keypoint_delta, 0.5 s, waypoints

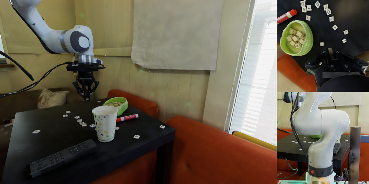R -263 228 708, 2 100 -3, -99 1 -17, 17. Camera 301, 1 26 97, 100 -4 0

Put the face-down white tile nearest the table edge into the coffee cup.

R498500491477500499511499505
